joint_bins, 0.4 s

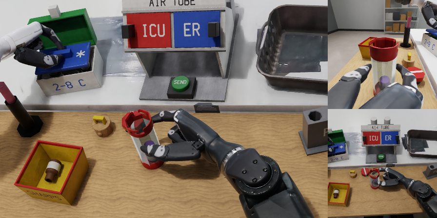R joints -30 -9 28 22 11 4 21, 440 68 53, -21 97 -10, 98 21 -2, 41, tips 8 88 167, 8 148 177, -5 102 119, -25 104 120, -43 106 119. L joints -66 48 -82 33 -28 13 5, 616 284 77, 27 -46 -85, 95 24 17, 10, tips -17 92 164, -17 132 174, -2 100 118, 18 103 120, 36 106 119. Camera 18 -210 693, 58 31 -76, 22 -95 -22

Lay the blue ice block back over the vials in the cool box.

128 128 128 128 128 128 128 0 128 128 128 128 128 128 128 128 128 128 128 128 128 128 128 130 123 127 140 128 118 127 0 128 128 128 128 128 128 128 128 128 128 128 128 128 128 128
